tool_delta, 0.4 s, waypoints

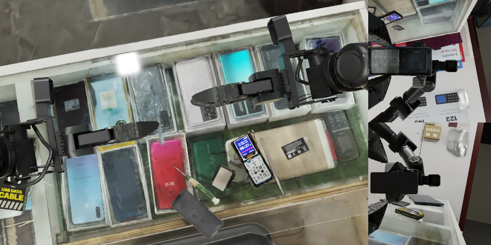R 14 869 243, -98 1 -20, -2 98 17, 64. L -51 877 197, 98 5 20, 9 -98 -16, 49. Camera 1054, 0 97 23, 100 0 0

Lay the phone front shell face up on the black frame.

R499500513501500500501 L503503503496501500489
